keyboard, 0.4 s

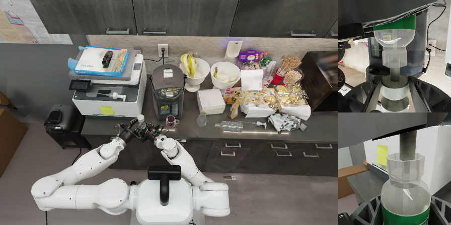R -190 1074 640, -73 18 66, 67 -1 74, 35. L -172 982 619, 59 -1 81, -81 -1 59, 35. Camera 1209, -1 82 57, 100 1 0

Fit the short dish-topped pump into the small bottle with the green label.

R> x15 L> f11 x13
